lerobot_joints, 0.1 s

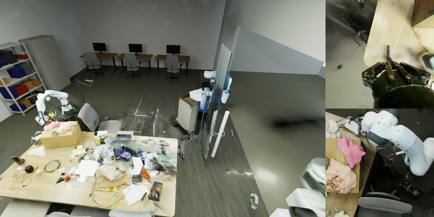R joints -63 53 -6 -121 56 163 4, 440 127 30, -12 11 -99, 60 80 2, 8. Camera 523 3082 1971, -60 -56 -57, -68 73 0
{"j1.pos": -62.9, "j2.pos": 52.9, "j3.pos": -6.3, "j4.pos": -120.8, "j5.pos": 56.4, "j6.pos": 163.1, "j7.pos": 3.9, "grip.pos": 9}

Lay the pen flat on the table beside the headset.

{"j1.pos": -63.5, "j2.pos": 54.6, "j3.pos": -5.6, "j4.pos": -119.5, "j5.pos": 56.7, "j6.pos": 163.7, "j7.pos": 3.5, "grip.pos": 0}
